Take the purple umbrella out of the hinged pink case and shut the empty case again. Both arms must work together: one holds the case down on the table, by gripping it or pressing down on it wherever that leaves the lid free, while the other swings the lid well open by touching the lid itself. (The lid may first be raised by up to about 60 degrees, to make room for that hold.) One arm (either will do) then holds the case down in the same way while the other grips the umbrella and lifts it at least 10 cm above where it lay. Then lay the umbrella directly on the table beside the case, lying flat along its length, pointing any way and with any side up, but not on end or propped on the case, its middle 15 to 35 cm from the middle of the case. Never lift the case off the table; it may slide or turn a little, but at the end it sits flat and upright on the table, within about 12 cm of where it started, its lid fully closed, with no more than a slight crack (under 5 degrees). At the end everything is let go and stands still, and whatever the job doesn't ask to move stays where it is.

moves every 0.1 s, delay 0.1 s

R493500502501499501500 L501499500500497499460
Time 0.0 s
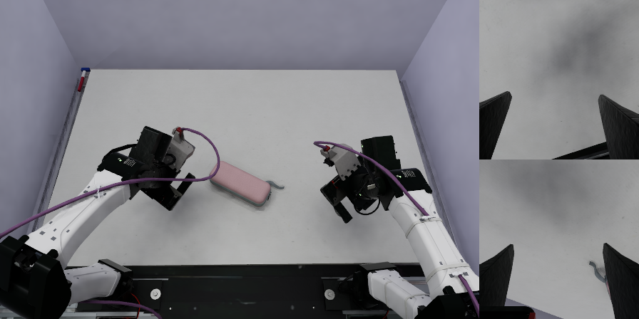C560 R571711342481590540424513436094 L449715350514589544581515444093

R486500504501498502500 L502499501499494499460
R473500509502496505500 L504498501499488498460
R462500513503495508500 L505497502498483497462
R461499516504496508500 L506494503499483497467
R457497518506496510500 L507491505500481496481
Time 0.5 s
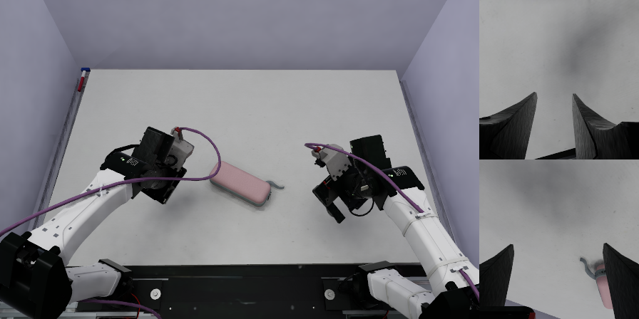C560 R564712343477589539428511432094 L450716349511590542586513450028

R454496520506496511500 L508486508501480496500
R450495521507495512500 L509485509502479495500
R461495518505497511500 L507487509502483496500
R460493519506497511500 L506488507502483497500
R457491520507496512500 L506488507501482497500
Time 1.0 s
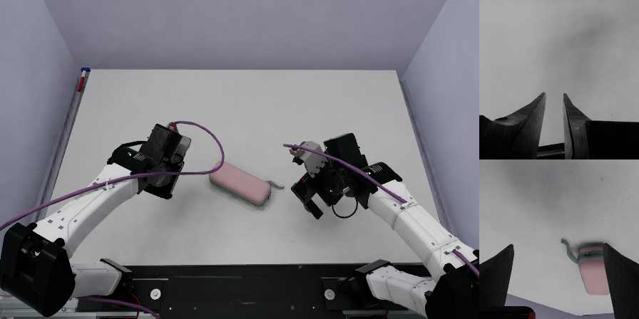C560 R550714347467586539433507427094 L452716349505591541594509468018

R449491522507494513500 L508487508501480497500
R457490519506495511500 L507487508502483497500
R456488521507496512500 L506488507502483497500
R453484523508496513500 L506488506502482497500
R444483525509494515500 L507487507501480497500
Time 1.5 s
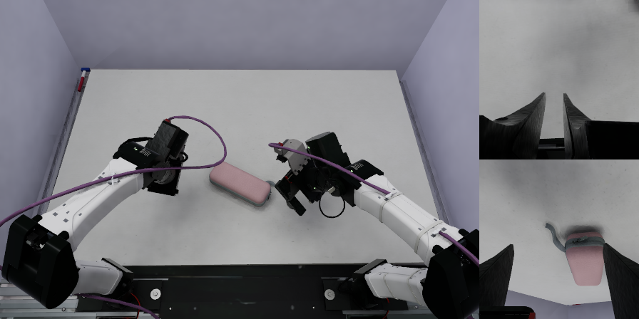C560 R538716350459583538437504423094 L454715350500592540599506485018

R454483522508495513500 L506488507502484497500
R453483522508495514500 L505488507502483497500
R451481522508494514500 L505488506501482497500
R443481524509493515500 L506487507501480497500
R452482520508494513500 L506488507502484498500
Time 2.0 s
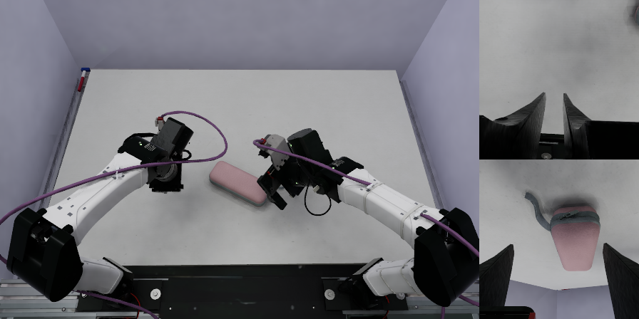C560 R524716355448577538442501419094 L455713350496592538600503504018

R452482520508494514500 L505489506501482498500
R452480520508494514500 L505489505501480498500
R449480521508494514500 L506488507501479498500
R452481519507494513500 L507488507501476497500
R459481516506495513500 L508487506500473497500
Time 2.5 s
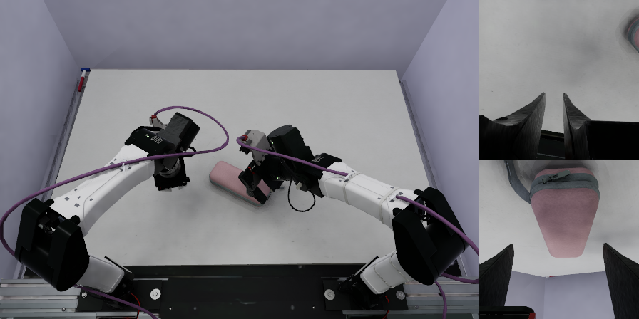C560 R510717359439571537448500415094 L458712351491593535597500524018

R470480514506496511500 L508487506500470496500
R477480511505498509500 L508487505500468496500
R482481508505498508500 L507488504499468496500
R484482507504499507500 L507488503499467497500
R485483506504499506500 L507488503499468497500
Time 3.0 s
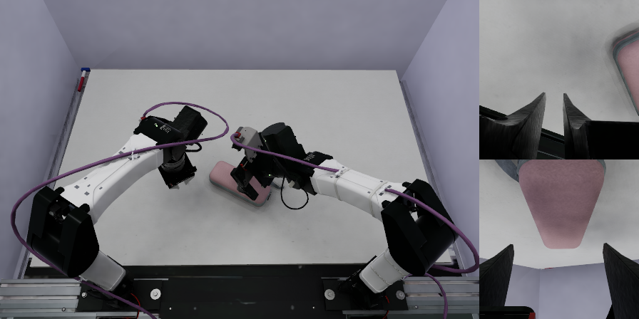C560 R505716362435567537450499413094 L462710353486595528584496553018

R486484506503499506500 L507489502499469497500
R487485506503499506500 L504490501499475498500
R487485506503499506500 L504490502499476498500
R487485506503499506500 L505490501499476498500
R488485506503499505500 L505491501499480499500
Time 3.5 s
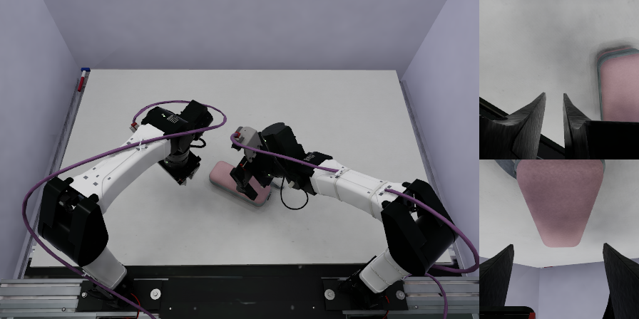C560 R504716361435566537450499413094 L464708354483596522564494577018

R488485506503499505500 L504491499499484499500
R488485506503499505500 L504492498498486499500
R488485506503499505500 L502493498499490499500
R488485506503499505500 L502493499499493499500
R489487505503499505500 L501494498499496500500
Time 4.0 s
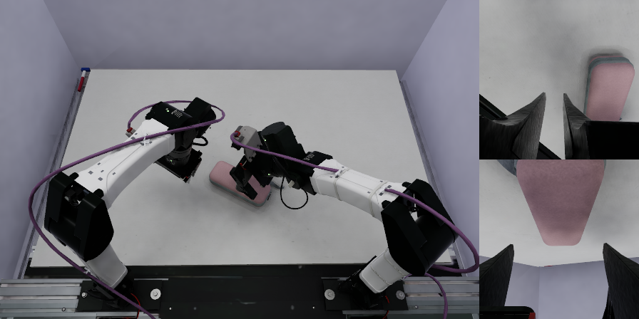C560 R503715362434565537450499413094 L466707355481597518550494587018

R492491503502499504500 L501494498
R496497501 L501494499
R498499501 L501494500
L501494500
L501494500
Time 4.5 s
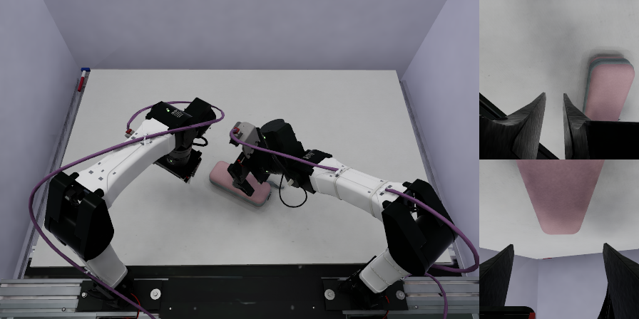C560 R501712363432562538451499413094 L466707354481597517548494588018

L501494499
L501494499
L501495499
L501496499
L501497499
L501497499
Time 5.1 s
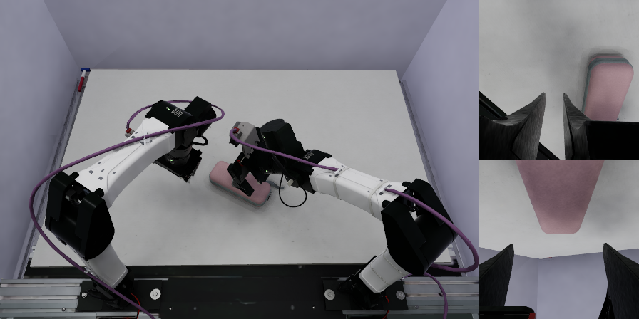C560 R501712363431562538451499413094 L466706354481597517547494588018

L500498499
L500498499
L500498499
L500498499
hold
L500498500
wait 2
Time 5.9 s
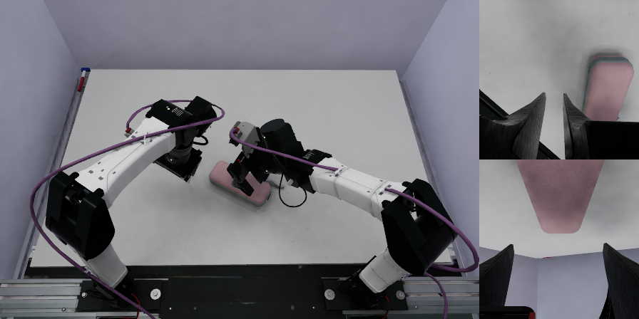C560 R501712363431562538451499413094 L466706354480597516547495588018

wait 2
R500504499
R501508498500499500500
R502517497
R503525496500498499500
R504526494
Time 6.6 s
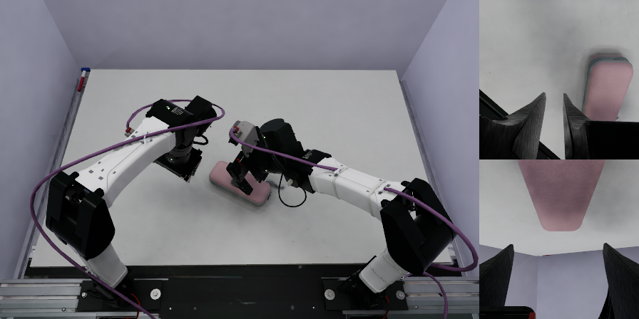C560 R500712364430560538452499412094 L466706354480597516547495588018

R505529494499498498500
R504525495
R504522496
R504522495
R504520495
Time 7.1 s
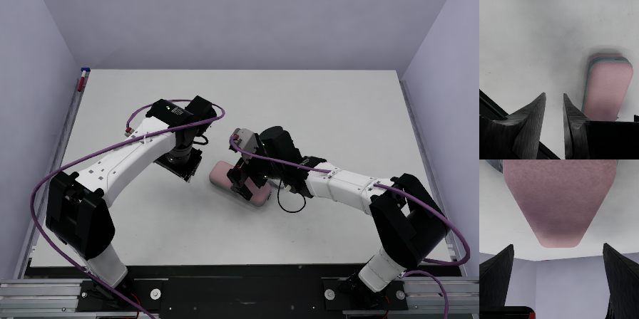C560 R500719363430561537452499412094 L466706354480597516547495588018

R505519495
R505519495
R506517495
R505517494
R506518494
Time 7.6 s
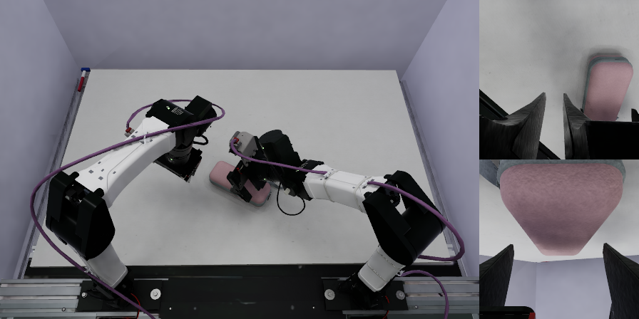C560 R500723364429560537452499412094 L466706354480597516547495588018

R506516494
R506515494499499497500
R506512493499499497500
R506511493
R507511494
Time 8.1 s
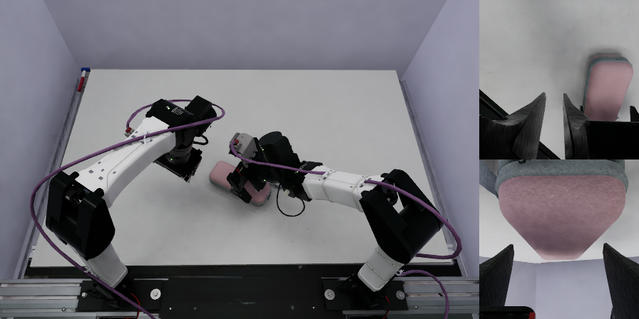C560 R500724364429560537452499412094 L466706354480597516547495588018

R507511494
R507511494
R507511494
R507511494
R506509495
R504506496
R502502499
R501501499
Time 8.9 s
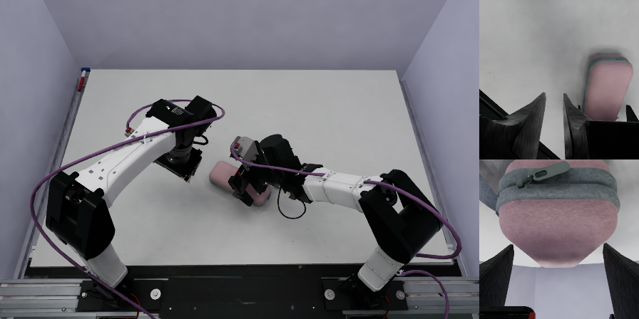C560 R501726362430562536453499412094 L466706354480597516547495588018

hold
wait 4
R501501500500500500462
R501501500500500500462
R501501499500500500472
R501500499500500500489
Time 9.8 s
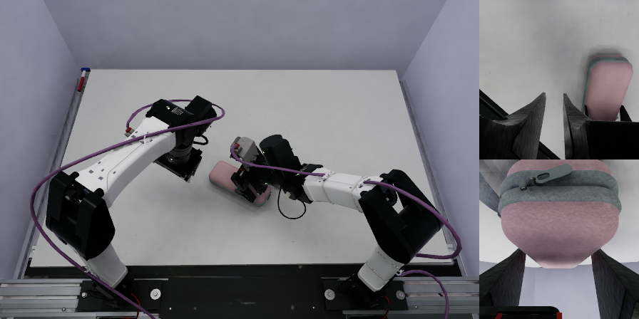C560 R501727362430562536453499412068 L466706354480597516547495588018

R501501499500500500489
R501500500499500500489
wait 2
R500500499498500501490 L502502501
R500499499496500502490 L503503501
R501498500491500505490 L504505502
R501496501486500507490 L505506502
R501495502481500510490 L506508504
R501495504478500510490 L508510505
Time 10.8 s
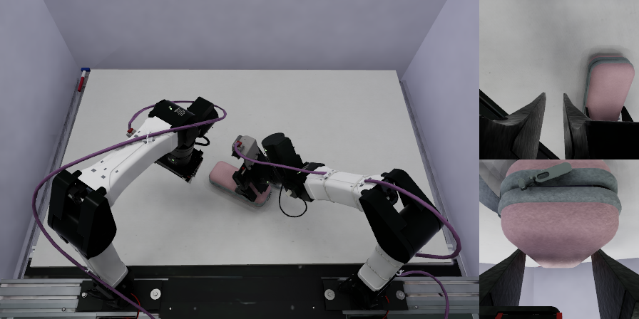C560 R501726362428561533454494411068 L467707354480597515547496588018

R502494504477501511490 L510513506
R502495504476501511490 L511516506
R502495503475501511490 L512517507
R502496503475501511490 L511518506
R503496503475500511490 L511520506
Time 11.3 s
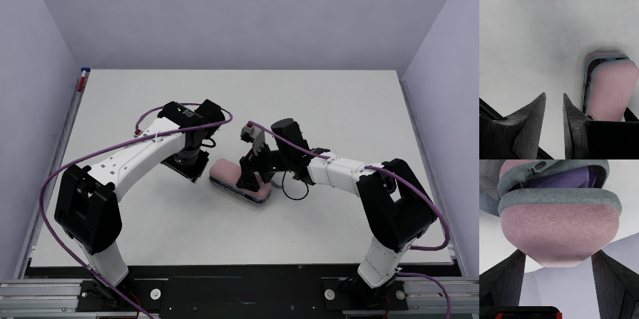C560 R502724365420557519456468416068 L470710356480597515547496588018

R503497502475500511490 L511520505
R503497502475500511490 L510521505500498500500
R503498502476500510490 L509521504
R502499500481500507490 L506518502
R502500500482500507490 L505516501
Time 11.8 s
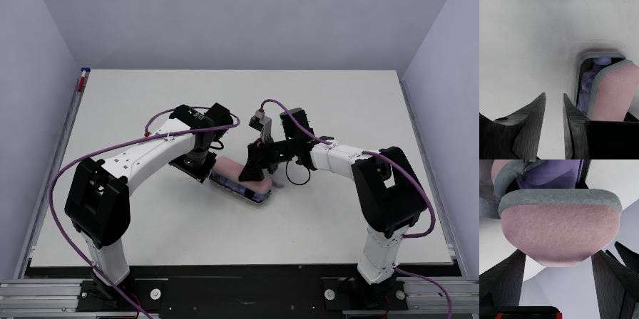C560 R503722367413549507462443427068 L474715358480597516547495588018

R502500500482500507490 L504514500
R502500501482500507490 L502514500
R502500501480500507490 L502515499
R502501502480500507490 L501515499
R502501501482499506490 L502514499
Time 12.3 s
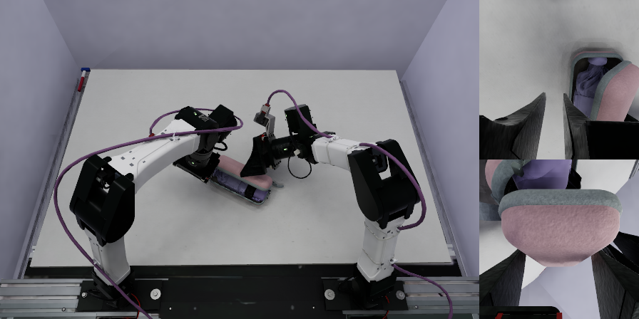C560 R504722369409542500468429438068 L477718359481597516546494589018

R502501500484499505490 L502514499
R501502498488500503490 L501513498
R501502498491500502490 L499511497
R501502497492500501490 L498509497
R501502497493500500490 L498508497
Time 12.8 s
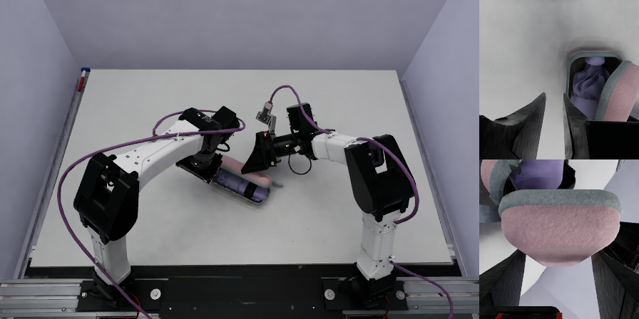C560 R504721370407537496472422445068 L478720360481597516546494589018

R501502497493500500490 L497508496
R501502497493500500490 L497508496
R501502497493500500490 L497508496
R501502497493500500490 L497508496
R501502497493500500490 L497508496
R501502497494500500490 L497508496
R501502497495500500490 L497508496
R501502497496500499490 L497508496
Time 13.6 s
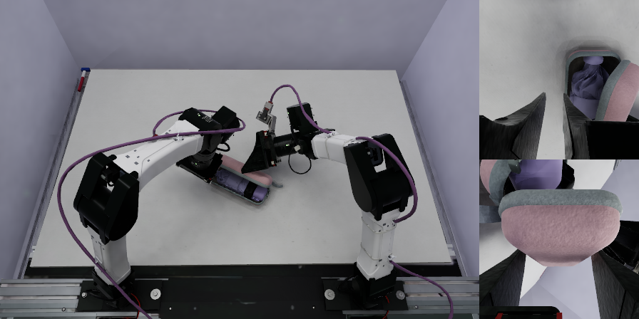C560 R504721370407535495473420447068 L478720360481597517546494589018

R501502496496500499490 L497507496
R501502497496500499490 L499504498
R501502497496500499490
R501502496496500499490
R501502496497500499490
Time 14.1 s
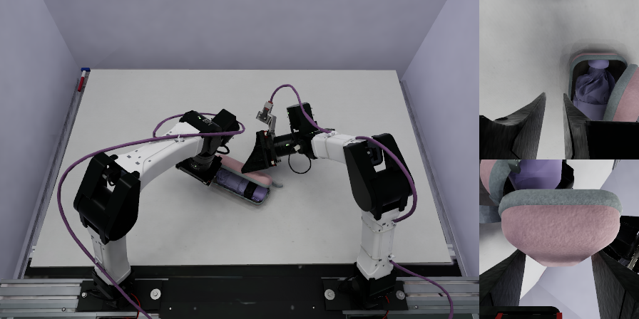C560 R504721370407535494473419447068 L478722359480597516546495589018

R501502497497500499490
R501502496497500499490
R501502497497500499490
R501502496497500499490
R501502497497500499490
R501502496497500499490
R501502497497500499490
R501502497497500499490
R501502497497500499490 L501502502
R501502497497500499490 L503504504500499500500
R501502496497500499490 L506508507
R501502497497500499490 L509512511500498500500
R501502497497500499490 L509514512
R501502497497500499490 L510512512502498499500
R501502497497501499490 L509504511503498498500
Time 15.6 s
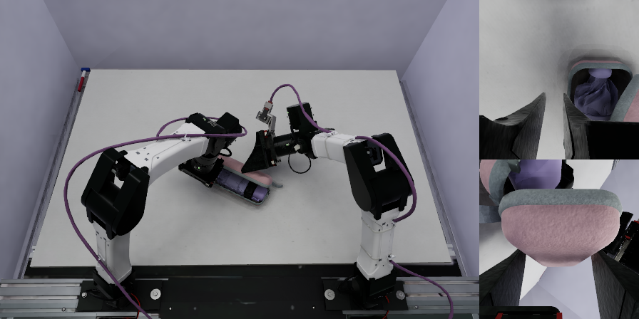C560 R504721370407535494473419448068 L478727360478597513545498589018

R501502497 L507503510503499498500
R501502497 L505504508503499498500
R501502497 L504505506
R501502497 L502507505
R501502497 L500510502
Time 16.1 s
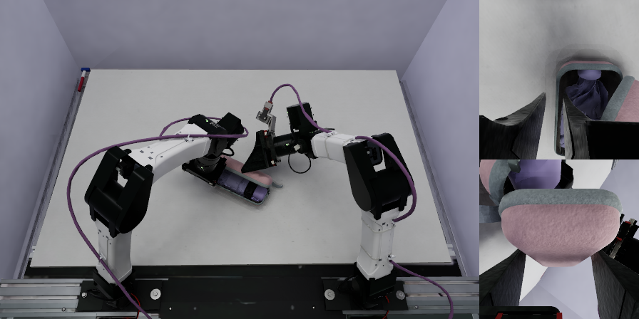C560 R504721370407535494473419448068 L480729362480597516544494590018

R501502497 L500509501
R501503497 L499509501
R501503497 L500507501
R501502497 L499506501
R501502498 L499504501
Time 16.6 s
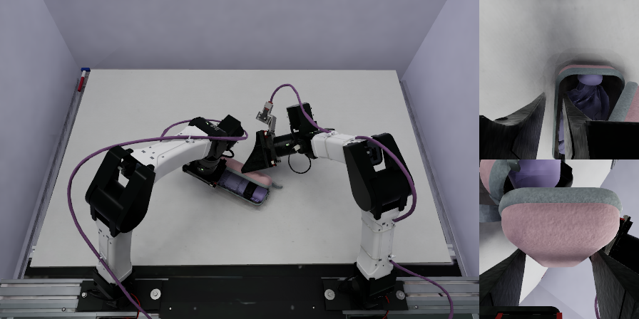C560 R504721370407535494473418449068 L480731363480597516543494590018

R501502498 L499504500
R501502498 L499503500
R501502498 L499503500
R501502498 L499503500
R501502498 L499503500
R501502498 L499503500
R501502498 L499503500
R501502498 L499502500
R501502498
R501502499
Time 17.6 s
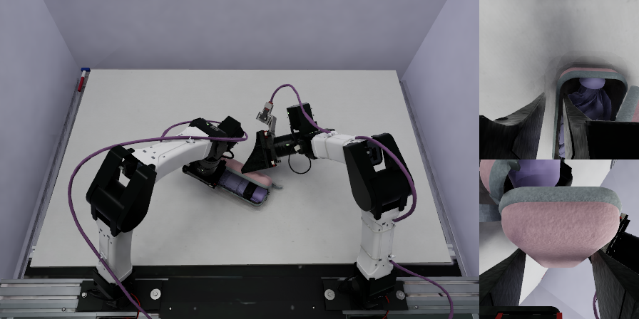C560 R504721370406535494473418450068 L480732362479597515543495590018

R501502499
R501502499501500499526 L500501501500500500483
R501502499500500499526 L500501501500500500483
R501501500501500499522 L500501500499500500489
R498495506505499501500
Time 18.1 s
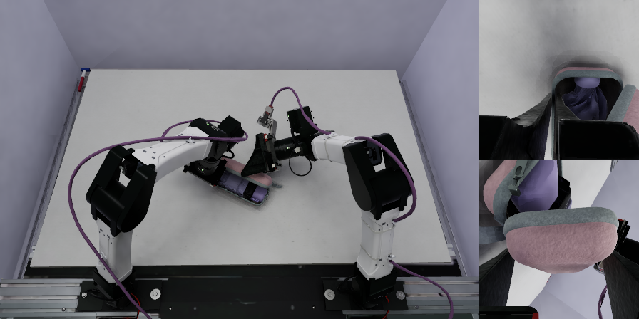C560 R505723367407537492471416455091 L481732363480597516543494590005

R497492508510499500500
R497491508513499499500
R498488508520500496500
R499484507526500493500
R499478506533500490500
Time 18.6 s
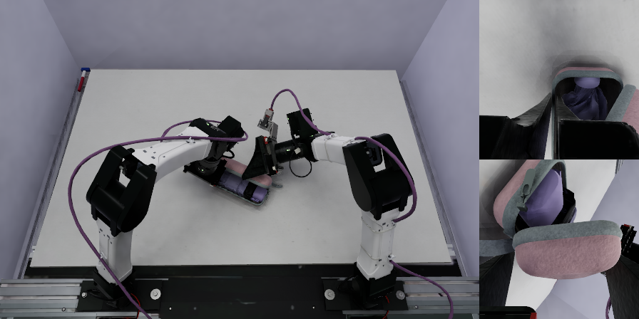C560 R506726366409541493466417455092 L481732363480597516543494590004

R500475509537500489500
R500475510539500488500
R500477511538500487500
R501479512538500486500
R501479513537500486500
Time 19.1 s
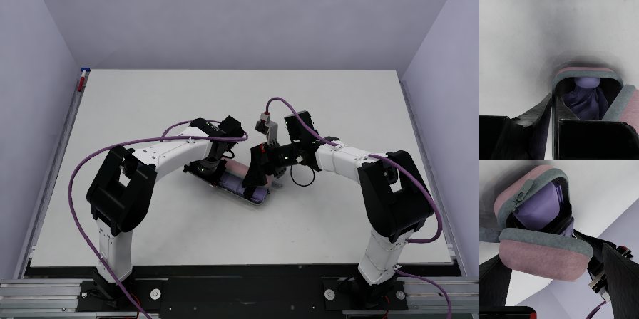C560 R507723362417556507454440435092 L481732363480597516543494590004

R501479515538500487500
R500479517538500487500
R499479519538500488500
R497478523539499489500
R497476528538499491500
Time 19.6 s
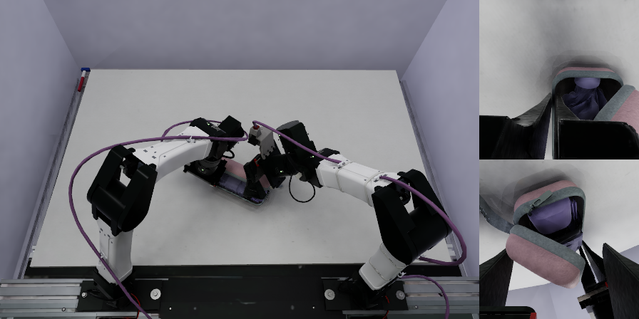C560 R510724359430568524446472421092 L481732363480597516544495590004

R497473533536499493500
R500468542531499496500
R502464547527499499500
R504461551522499502500
R505458556519499504500
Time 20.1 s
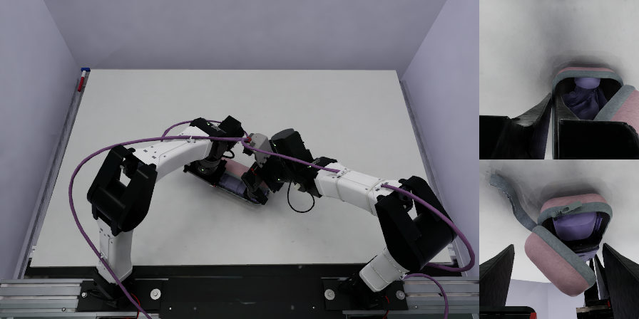C560 R513726362439571536446497416092 L481732363480597516544495590004

R506459560517499506500
R506466557515498505500
R506475550512496504500
R504478544511496504500
R499476536512495504500
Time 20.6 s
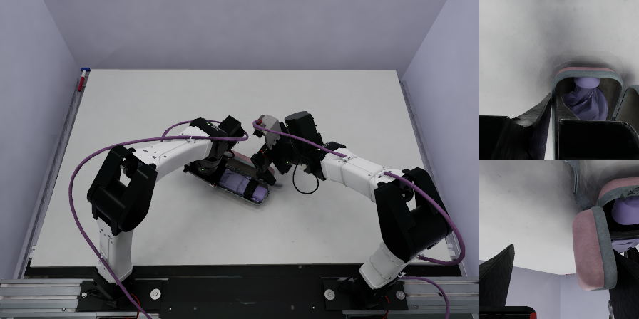C560 R519722376440568541444501417092 L481732363480597516544495590004

R495473529512496504500
R488465519512496504500
R484459513512496504500
R482447509512496505500
R481436505513497505500
